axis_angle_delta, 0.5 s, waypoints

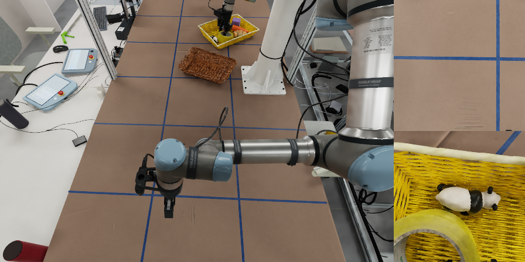R 243 -469 49, 14 11 -98, 63 -77 0, 48. L 490 881 230, 9 7 -99, 2 -100 -7, 88. Camera 384 1102 988, 2 -57 -82, -100 -3 -1

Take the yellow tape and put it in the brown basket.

right position: 0.1 0.2 -1.1; rotation: 0.72 -0.68 -0.12 0.2; gripper: 4.9
